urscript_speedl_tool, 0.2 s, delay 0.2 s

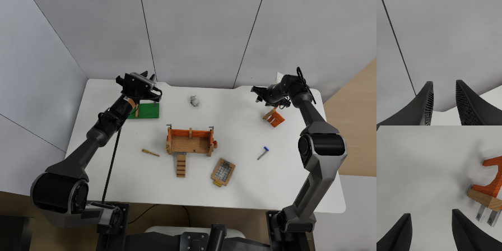R 326 834 497, -12 96 27, 92 21 -33, 38. L -136 657 492, 40 23 89, 90 9 -42, 22. Camera 968, 1 91 42, 100 -1 0

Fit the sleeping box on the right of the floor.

speedl(in_tool([0.051, 0.083, 0.008, -0.17, 0.09, 0.52]), a=5) # right
rq_move(155) # right
speedl(in_tool([0.000, 0.000, 0.000, 0.00, 0.00, 0.00]), a=5) # left
rq_move(195) # left
